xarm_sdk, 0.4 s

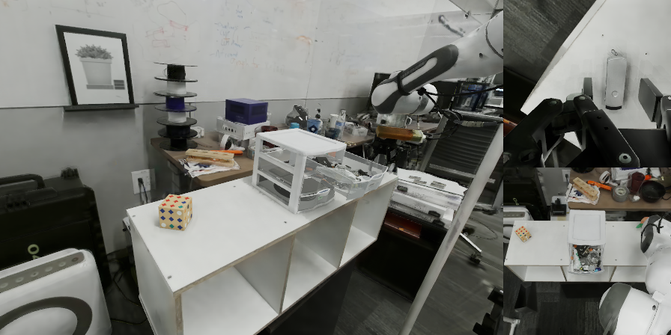R 631 -387 30, -3 1 -100, 77 63 -2, 47. Camera 271 538 365, 70 -59 -39, -62 -78 8
arm.set_servo_cartesian([631.1, -386.8, 29.6, -179.0, -1.5, 129.3])
arm.set_gripper_position(450)

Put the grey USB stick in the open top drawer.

arm.set_servo_cartesian([635.4, -388.8, 12.6, -180.0, 0.0, 129.8])
arm.set_gripper_position(444)
